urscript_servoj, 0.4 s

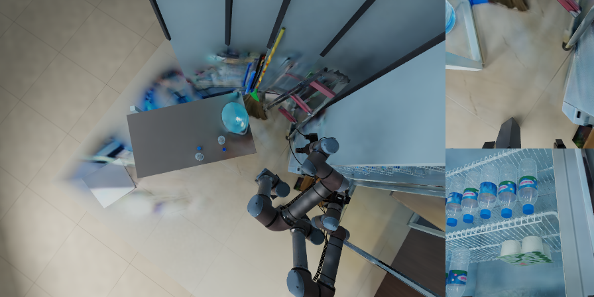R joints 116 -129 144 -169 -99 5, 312 46 262, 86 25 -44, -28 96 0, 87. L joints 106 -119 91 -63 -90 141, 197 403 358, 0 0 -100, 82 -57 0, 50. Camera -272 614 1488, 6 9 -99, 82 -58 0
servoj([2.0277, -2.2454, 2.5213, -2.9467, -1.7204, 0.0878]) # right
rq_move(1) # right
servoj([1.8440, -2.0746, 1.5854, -1.0914, -1.5692, 2.4623]) # left
rq_move(110) # left

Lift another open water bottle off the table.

servoj([2.1403, -1.9710, 2.3897, -3.0766, -1.4191, -0.0628]) # right
rq_move(108) # left
